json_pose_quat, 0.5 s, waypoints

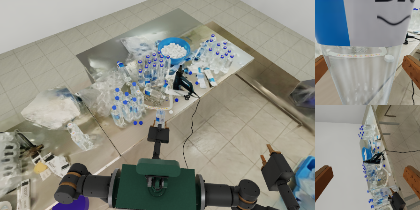R 184 -494 440, 94 0 -34, -34 -2 -94, 72. L 484 6 96, 99 -5 -9, -5 -100 -1, 72. Camera -124 -2 1275, 54 3 -84, 6 -100 1
{"right": {"position": [0.184, -0.494, 0.440], "rotation": [0.403, -0.584, 0.572, -0.412], "gripper": 0.072}, "left": {"position": [0.484, 0.006, 0.096], "rotation": [0.012, 0.738, -0.022, 0.675], "gripper": 0.072}}

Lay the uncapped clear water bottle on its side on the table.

{"left": {"position": [0.499, 0.011, 0.099], "rotation": [0.006, 0.731, -0.011, 0.682], "gripper": 0.055}}
